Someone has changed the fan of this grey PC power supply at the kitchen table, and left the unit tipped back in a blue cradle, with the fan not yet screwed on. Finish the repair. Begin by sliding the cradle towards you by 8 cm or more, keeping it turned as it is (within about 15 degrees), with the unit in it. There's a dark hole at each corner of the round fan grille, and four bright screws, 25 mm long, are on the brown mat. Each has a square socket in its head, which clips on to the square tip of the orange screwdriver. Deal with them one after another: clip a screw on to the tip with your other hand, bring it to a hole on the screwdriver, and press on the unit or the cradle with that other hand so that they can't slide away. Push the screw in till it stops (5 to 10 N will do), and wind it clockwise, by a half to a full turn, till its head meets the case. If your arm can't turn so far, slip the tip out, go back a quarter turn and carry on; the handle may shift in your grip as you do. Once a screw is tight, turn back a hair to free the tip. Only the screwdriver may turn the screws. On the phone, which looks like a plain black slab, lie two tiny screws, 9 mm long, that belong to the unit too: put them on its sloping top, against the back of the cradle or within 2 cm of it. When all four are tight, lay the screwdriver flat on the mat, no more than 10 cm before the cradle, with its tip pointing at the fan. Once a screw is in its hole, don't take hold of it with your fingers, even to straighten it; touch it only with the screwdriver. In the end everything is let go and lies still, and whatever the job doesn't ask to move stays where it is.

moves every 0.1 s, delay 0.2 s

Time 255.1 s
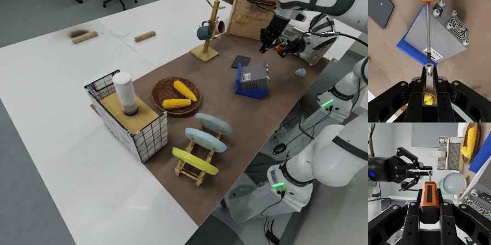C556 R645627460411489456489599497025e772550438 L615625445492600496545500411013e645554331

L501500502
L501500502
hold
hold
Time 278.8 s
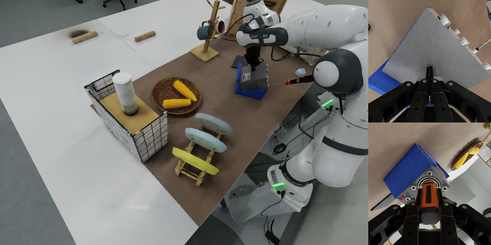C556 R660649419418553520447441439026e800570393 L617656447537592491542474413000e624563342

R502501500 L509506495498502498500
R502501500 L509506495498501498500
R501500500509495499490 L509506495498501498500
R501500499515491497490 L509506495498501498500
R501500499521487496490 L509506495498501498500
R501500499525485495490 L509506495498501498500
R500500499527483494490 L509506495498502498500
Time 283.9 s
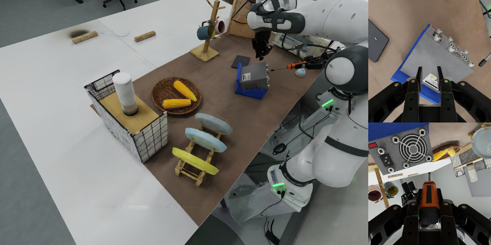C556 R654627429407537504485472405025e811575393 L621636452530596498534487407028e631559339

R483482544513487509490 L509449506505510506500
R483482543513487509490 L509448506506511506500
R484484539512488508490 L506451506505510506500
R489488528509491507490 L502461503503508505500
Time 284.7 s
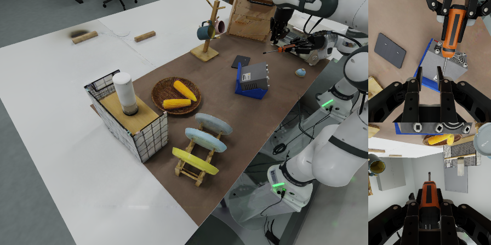C556 R645620451404525489509492401025e794575386 L630616456522597505520501402028e638556335

R489494512503494503490 L489491498
R490494510503495503490 L489491498
R491495508502496503490 L490492498
R492495506502496503490 L492495500
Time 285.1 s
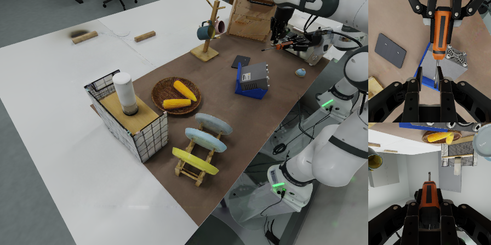C556 R642619455404523485514497401025e789572389 L629615456521598505519501402028e638556335

R493495506502496502490 L496498501
R494495505502496502490 L499501502
R495496503501496502490 L501502502
R496497501501497502490e497490511 L502501501
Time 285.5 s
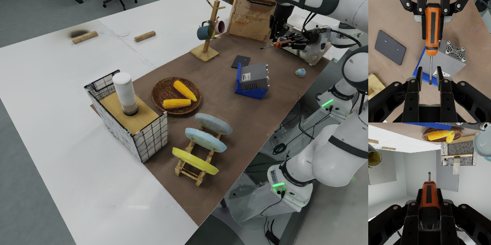C556 R641618457404522484517499401025e786570391 L626614455521598504519500402028e638556336

R497497499 L502500501
R498497498 L503499500
R499497497 L502499500
R499498497
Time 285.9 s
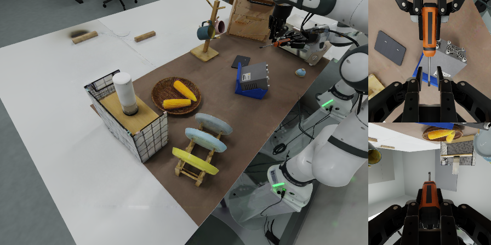C556 R640617458404521483518500402025e784568392 L627614456521598504519500402028e637557336

R499498497
R500499497
R500500497
R501500497
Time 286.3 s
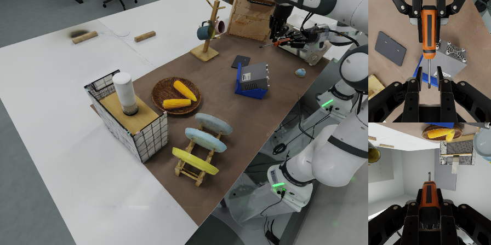C556 R640617458404521482519500402025e784567393 L627614456521598504518500402028e637557336

R501500497
hold
hold
hold
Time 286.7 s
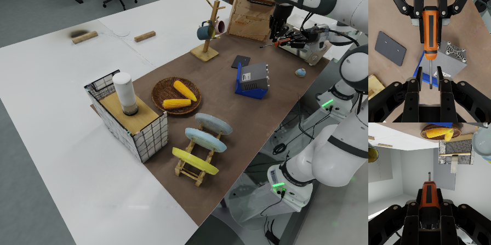C556 R640617457404520481520500402025e784567394 L627614456521598504518500402028e637557336

R501501501
R501501501
R501501501
R501501501
R501501501
R501501501
L501506499499499501500
L503511499
L504514499
L505516499
L505517500500499502500
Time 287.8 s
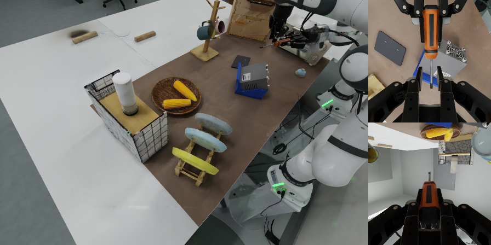C556 R640617457404520481520500402025e785567394 L627615455521598503518499402028e637557336

L504516501
L504516502501498502500
L503514502502498502500
L503513502502498502500
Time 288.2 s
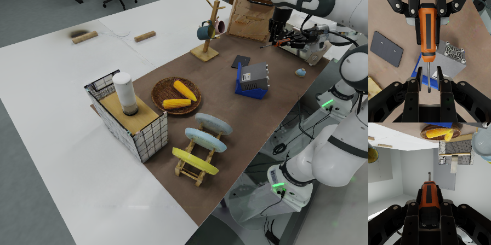C556 R640617457404520481519500402025e785567394 L628618455521598502518498402028e637557336

L503512501502498502500
L502509501502498502500
L502507501
L502505502502498502472
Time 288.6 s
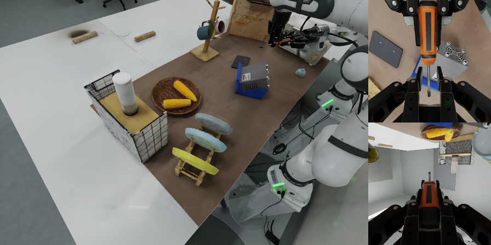C556 R640617458404520481519500402025e785567394 L628621455520598502518498402028e638557336

L502505502501498501472
L501505502501498501474
L501505502501499501489
L502505501501499501495
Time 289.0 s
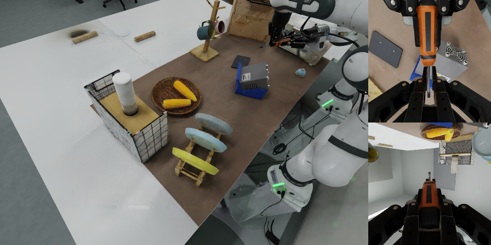C556 R640617457404520481519500402025e785567393 L628621455520598503519499402005e638556336

L501504500501499501495
L501503500501499501495
R498498500
R498497500
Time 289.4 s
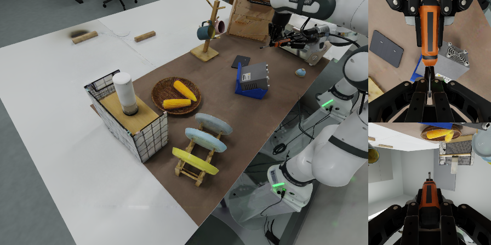C556 R640618458404521481519500402025e785567393 L629622456519598504519500402005e639556336

R498497500
R498497500
R498497500
R498496500
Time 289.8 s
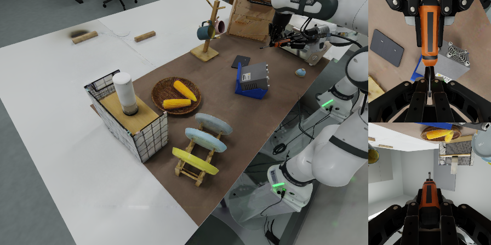C556 R640618457404521481519500402025e785567393 L629622455518598504520500402005e639556335

R498496500
R498496500
R498496500
R498497500
R498497500
R498497500
R498497500
R498497500
R499497500
R499497500
R499497500
R499497500
R499498500
R499498500
R499498501
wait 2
L501502500
L501502500499501499514
L502502500499501499511
L502502500499501499511
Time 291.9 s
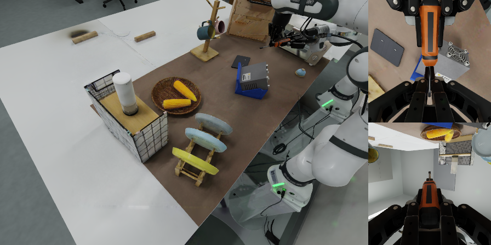C556 R640617457404521481519501402025e784567393 L628621455518598505520501402005e639556335

R504508501
R507516501500500497490 L500496503
R508517501500500497490 L499495502
R507515500500500497490 L499495502
